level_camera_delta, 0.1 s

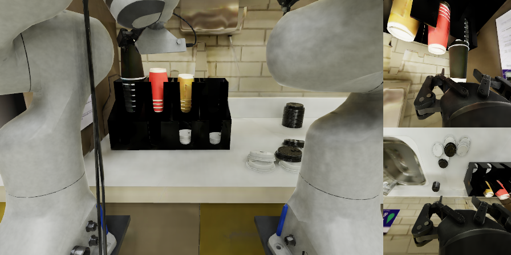R 288 -56 673, -1 87 50, -100 0 -1, 88. L -180 17 826, -41 50 76, -87 4 -49, 86. Camera 340, 0 34 94, 100 0 0

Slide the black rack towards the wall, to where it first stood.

L518520469480510498491
